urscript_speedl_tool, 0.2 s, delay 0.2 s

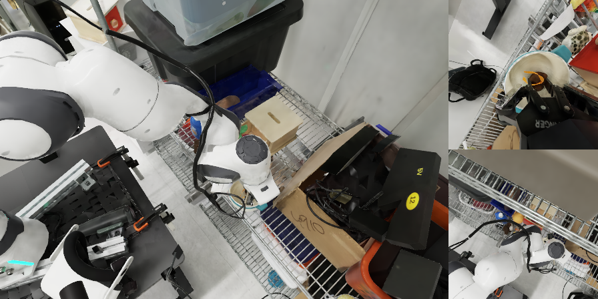R 94 832 338, 10 99 12, 26 -15 95, 40. Camera 855, 0 86 51, 100 0 0

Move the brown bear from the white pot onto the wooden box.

speedl(in_tool([0.011, -0.004, -0.002, 0.04, 0.01, -0.01]), a=5)
rq_move(138)
